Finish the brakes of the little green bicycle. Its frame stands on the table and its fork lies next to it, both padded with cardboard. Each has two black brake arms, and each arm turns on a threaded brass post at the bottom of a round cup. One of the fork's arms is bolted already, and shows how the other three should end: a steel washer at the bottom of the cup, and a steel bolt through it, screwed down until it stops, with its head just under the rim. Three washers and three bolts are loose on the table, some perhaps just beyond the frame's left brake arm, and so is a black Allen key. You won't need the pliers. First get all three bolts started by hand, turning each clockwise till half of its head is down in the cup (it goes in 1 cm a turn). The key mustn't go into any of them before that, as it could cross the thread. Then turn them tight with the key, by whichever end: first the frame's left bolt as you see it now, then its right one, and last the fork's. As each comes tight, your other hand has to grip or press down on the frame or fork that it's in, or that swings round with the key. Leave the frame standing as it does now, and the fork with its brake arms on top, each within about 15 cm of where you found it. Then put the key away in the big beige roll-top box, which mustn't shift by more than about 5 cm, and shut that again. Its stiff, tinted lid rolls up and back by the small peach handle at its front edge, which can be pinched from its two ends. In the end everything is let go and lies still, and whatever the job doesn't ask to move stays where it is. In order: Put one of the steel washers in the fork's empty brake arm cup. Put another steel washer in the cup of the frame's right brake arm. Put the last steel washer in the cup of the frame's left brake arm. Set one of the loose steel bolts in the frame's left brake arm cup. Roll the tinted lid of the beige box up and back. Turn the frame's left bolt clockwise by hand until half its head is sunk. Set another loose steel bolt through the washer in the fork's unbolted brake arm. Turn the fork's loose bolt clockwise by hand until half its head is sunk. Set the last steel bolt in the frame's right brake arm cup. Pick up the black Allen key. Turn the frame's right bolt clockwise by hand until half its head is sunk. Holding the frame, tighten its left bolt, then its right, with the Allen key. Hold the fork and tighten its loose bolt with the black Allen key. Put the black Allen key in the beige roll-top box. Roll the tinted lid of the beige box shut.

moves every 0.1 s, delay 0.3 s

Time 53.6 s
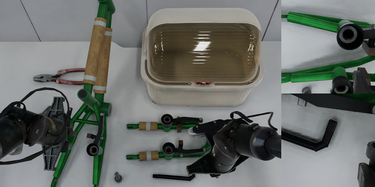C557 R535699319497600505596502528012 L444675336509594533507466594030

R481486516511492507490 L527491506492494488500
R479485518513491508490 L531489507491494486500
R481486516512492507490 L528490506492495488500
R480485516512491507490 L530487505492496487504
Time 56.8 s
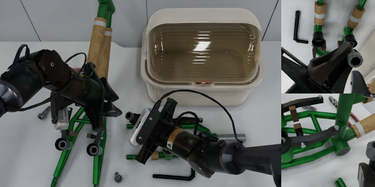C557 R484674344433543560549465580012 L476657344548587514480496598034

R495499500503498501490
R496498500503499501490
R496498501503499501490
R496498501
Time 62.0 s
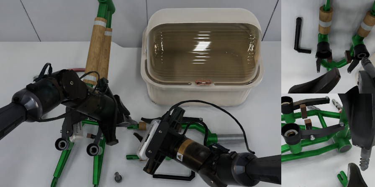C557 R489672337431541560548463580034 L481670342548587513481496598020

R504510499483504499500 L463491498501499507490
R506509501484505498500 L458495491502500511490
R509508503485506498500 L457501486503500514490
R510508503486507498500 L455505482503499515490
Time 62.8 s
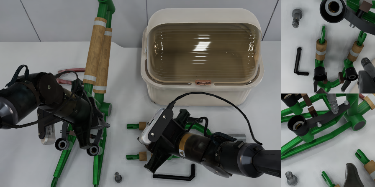C557 R492677336436559549556492583038 L463668340534593517479490597020

R512504506492508497500 L468501491504500511490
R514503507493509497500 L467500491505500512490
R517502509493510496500 L464500489506500513490
R519502511492513496500 L458500486506499515490
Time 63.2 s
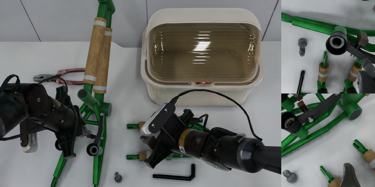C557 R494679338441565547562499578043 L452669335522596520480485597020

R525502515491517495506 L469500491505500511490
R529501519491519494506 L483499496503500506490
R533498522492523495505 L493499500503501503490
R535496522493525495500 L497499501
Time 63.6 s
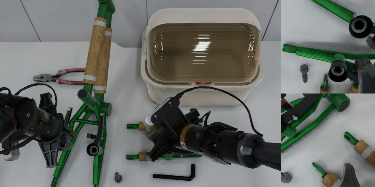C557 R498680340449571548571503571044 L441669331509597524482478596020

R537493524497526496500 L497499501
R538491525499525495500 L498499500
R539487526501526496500
R539485526502526496500
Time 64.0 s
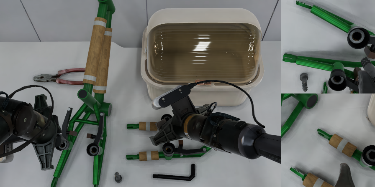C557 R507680346464578552585506552050 L439669331506597525482476595020

R537483524504524497506
R534483521505521498506
R530485517505518498500
R522489511503512498500
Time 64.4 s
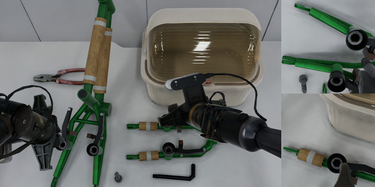C557 R517676354481578559596503527052 L438669331505596527483475595020

R519489509503510498500
R518489508503509498500
R518489508504509498500
R517489508504509498500
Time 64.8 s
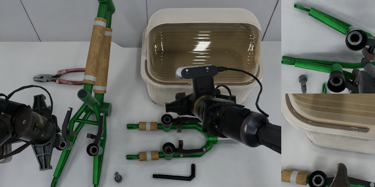C557 R523673359491576564599502511056 L438669331505596527483474595020

R516490508503508498500
R515490507503507498500
R515491507503507498500
R515492506503507498500
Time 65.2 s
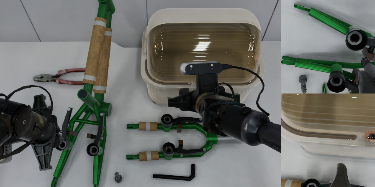C557 R526671361496574567600502504056 L438669331505596527483474595020

R513493505502506498500
R512494503502504498500
R510496502501503498500
R509497502501503498500
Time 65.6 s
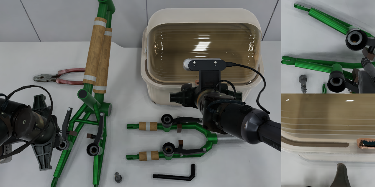C557 R528669362499573568600502499056 L438669331505596527483474595020

R509496502501503498500
R509496501501503498500
R508497501
R505497501
R503499501
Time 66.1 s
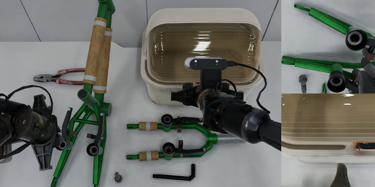C557 R529669362501573569600502497056 L438669331505596527483474595020

R501500500
hold
hold
hold
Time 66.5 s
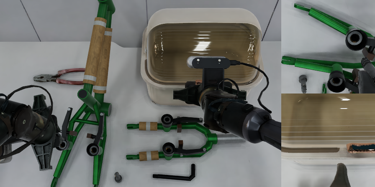C557 R531668363503572569600500496056 L438669331505596527483474595020

R500507506 L498506499502501495490
R501512512 L496511499504503491490
R500515515 L496512499505504489490
R499516513 L497511501506504488490
R497515511 L498510502507503489490
R496513508 L498509502506503490490
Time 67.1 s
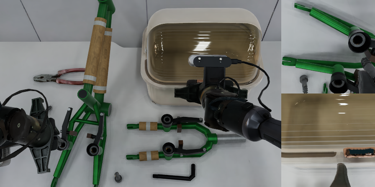C557 R532669365504572570600500494056 L437671330511595528483474595020

R496511507 L498507502506503491490
R496509505 L499504502504502494490
R496510505 L500502502503501497490
R496511506 L500501502
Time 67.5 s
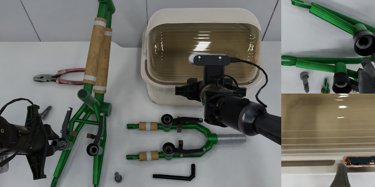C557 R533672368505572570600499494056 L436675330523592533483471594020

R496512507 L499501502
R496510505 L499500502
R497508503
R497506501
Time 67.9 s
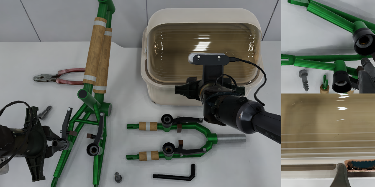C557 R533674370504572570600499494056 L436676330527590535484468593020

R497506501
R496506500
R496506500499498501460
R497505500499499500460
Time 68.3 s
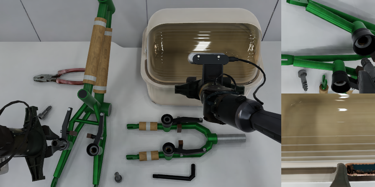C557 R533674371504572570600499494056 L436675330527589536483468593020

R499503500499499500460
R499503500499499500460
R499503500499500500460
R500503500
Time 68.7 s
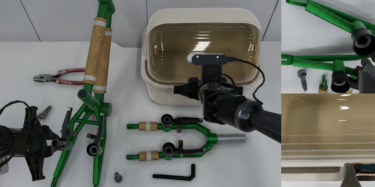C557 R532675371503572570600501495042 L436675330527589536483468593020

R500503500
R499503500
R500503500
R500503500
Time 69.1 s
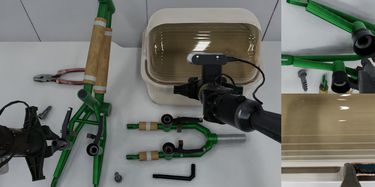C557 R532675371503572570600501495042 L436676330527589535483468593020

R500502499
R501503499
R500503499
R500502499
R500502499
R500503499 L497502500
R500502499 L495503501
R500502499 L495504501
R500502499 L495504500
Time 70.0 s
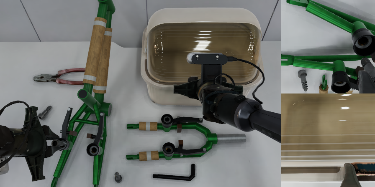C557 R532675371503572569600501495042 L436676330527589535483468593020

R500502499 L494505499
R500502499 L495505499
R500502499 L495506499
R500502499 L495507498
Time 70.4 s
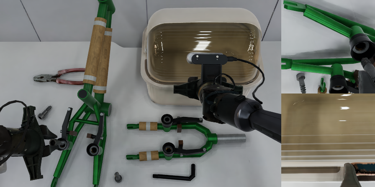C557 R532675371503572569600501495042 L434677331527589536483468593020

R500502499 L496506498
R500502499 L498507498
R500502499 L500509498
R500502499 L501510498
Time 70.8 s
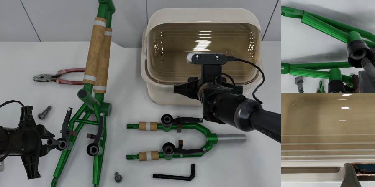C557 R532675371503572569600501495042 L432678332527589537483467593020

R500502499 L501511498
R500502499 L501511498
R500502499 L501510498
R500502499 L501512498
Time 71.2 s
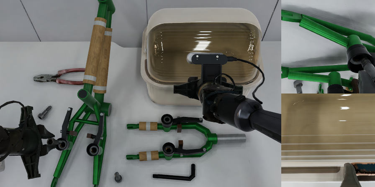C557 R532675371503572569600501495042 L432679333527589537483467593020

R500502499 L500500500500500500490
R500502499 L500500500
R500502499
R500502499
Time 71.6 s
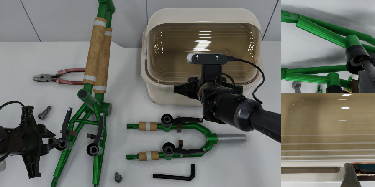C557 R532675371503572569600501495042 L432680333528588538483466593020

R500502499
R500498498499500500506 L500498498500501501506
R500493496498500500500 L500494497
R500485498496499500500 L500494497
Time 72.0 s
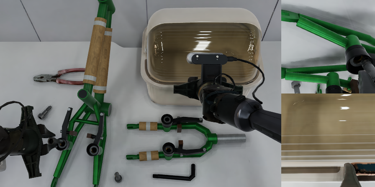C557 R532675371503572569600501495042 L432680333528588538482466592020

R501477500496500500500 L501495498
R501468503495500499500 L502495499
R501461506496500500500 L502494499
R502456510497499500500 L503494499
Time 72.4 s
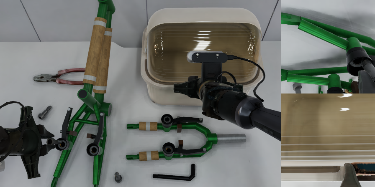C557 R532675371503575567600501495042 L431680333527589537483467593020

R501455514497499501500 L503495499
R501457517499499501500 L502496500
R501460518500499502500 L501497500
R501468515 L501498499
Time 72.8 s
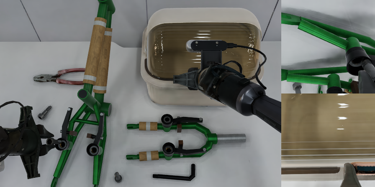C557 R532668372504581559600499494042 L431679333527589537483466593020

R501475513502499501500
R501487505500500500506
R502495500
R500500500500500500506 L500500500
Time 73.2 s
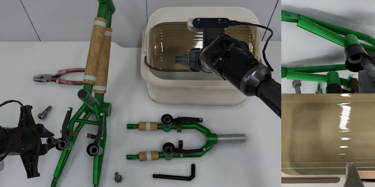C557 R532658378502581558600500495038 L432678333527588538483466592020

R500500500
R500498500500500500506
R500497500
R500496500501500500506
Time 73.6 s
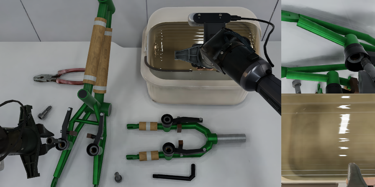C557 R532657379503582557600500495033 L432678333527588538483466592020

R500495499
R500494499501500501506
R501495499
R501495499501500501506
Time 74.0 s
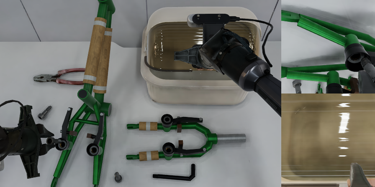C557 R532658379503582557600499495028 L432678333527589538483466592020

R500495499
R500496499501500500506
hold
R500500500500500500506
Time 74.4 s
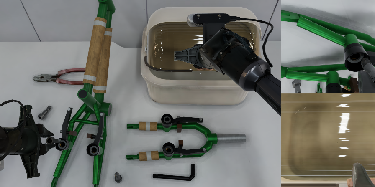C557 R532657379503582557600499495023 L432678333527588538483466592020

hold
R500500500500500500506
hold
R500500500500500500506
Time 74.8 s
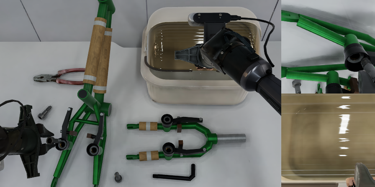C557 R532657379503582557600500495018 L432678333527588538483466592020

hold
R500500500500500500506
hold
R500500500500500500506
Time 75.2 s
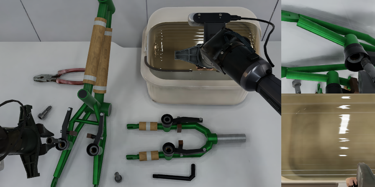C557 R532657379503582557600500495014 L432678333527588538483466592020

hold
R500500500500500500506
hold
R500500500500500500506
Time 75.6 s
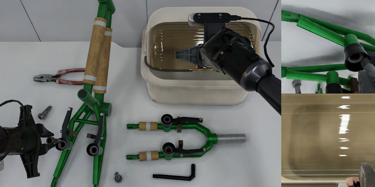C557 R532657379503582557600500495009 L432678333527588538483466592020

hold
R500500500500500500506
hold
R500500500500500500506
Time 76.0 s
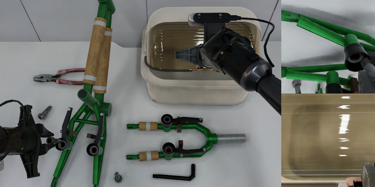C557 R532657379503582557600500495004 L432678333527588538483466592020

hold
R500500500500500500506
hold
R501496486502502500514 L503500498498498505490
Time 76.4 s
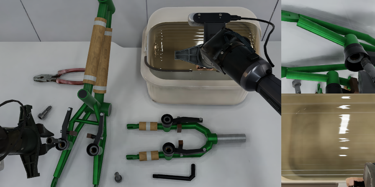C557 R532657379503582557600500495000 L432678333527588538483466592020

R502493471504503499512 L506499497497496511490
R499506469506502500506 L506498496496494514490
R495520474507499501500 L504497499497493514490
R494526482507498501500 L502496501499494512490
R494526496504498501500 L501497501500496507490
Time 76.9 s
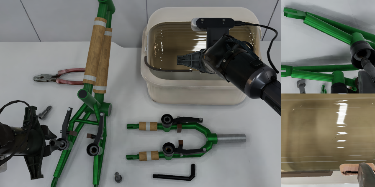C557 R534656373505581559600499493012 L434679331521592534484469594020

R494523507503498501500 L500499500500498503490
R495522516
R498528519
R501516515
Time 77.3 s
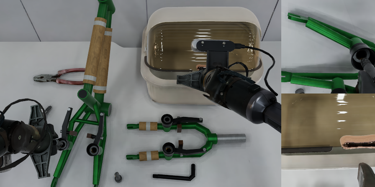C557 R533664368504577564600501493012 L434678331508594533482468593020

R501500511
R500485509
R500479509
R501476510
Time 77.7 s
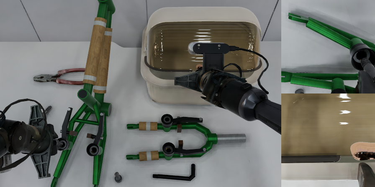C557 R532669373503576565600501495012 L435678331508594533482469593020

R500471513
R500470517
R500471518
R500474520
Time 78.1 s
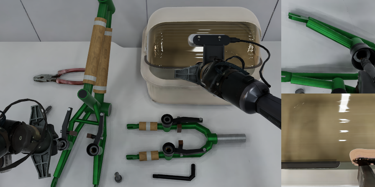C557 R532665374503578563600500495012 L435678331508594533482469593020

R501478520
R501482522
R501484523
R501486524
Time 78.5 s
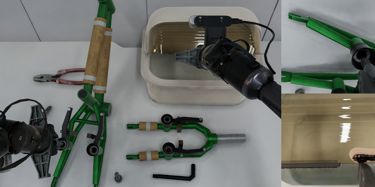C557 R532655380502576564600501495012 L435678331508594533482469593020

R502489524
R502494524
R501499524
R501503515
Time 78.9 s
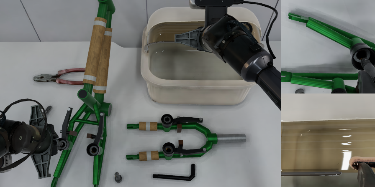C557 R532647389502575566600502495012 L435678331508594533482469593020

R500505506
R500506501
R499506500
R498498487
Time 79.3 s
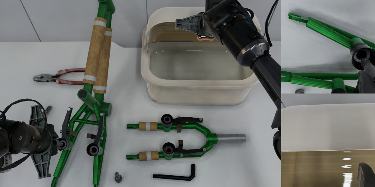C557 R533645395502576565600501495012 L435678331508594533482468593020

R498490474
R497488473
R496481471
R497480471
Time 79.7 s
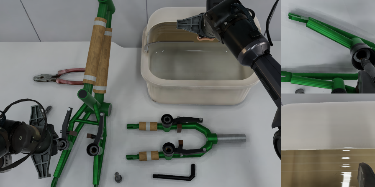C557 R534646392503577563600500495012 L435678331508594533482468593020

R498483471
R498488480
R499491483
R499493484
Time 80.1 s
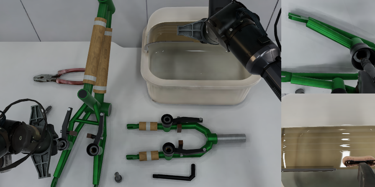C557 R533640383502577564600501495012 L435678331508594533482468593020

R499493484
R499493486
R499494488
R499495489
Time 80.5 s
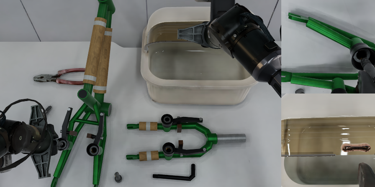C557 R533637378502577564600501495012 L435678331508594533482468593020

R499495489
R499495489
R499495490
R500497493
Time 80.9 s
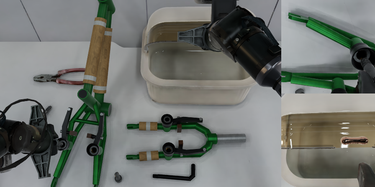C557 R532635375502577564600501495012 L435678331508594533482468593020

R500498496
R500499497
R500499497
R500499497
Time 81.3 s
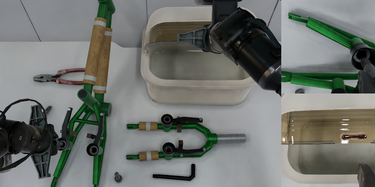C557 R532634373502577564600501495012 L435678331508594533482468593020

R500499497
R499499498
hold
hold
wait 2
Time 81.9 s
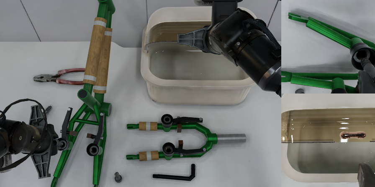C557 R532634373503577564600501495012 L435678331508594533482468593020

L499502500
L498504501
L499506502
L499509502
L499511501
L499513501
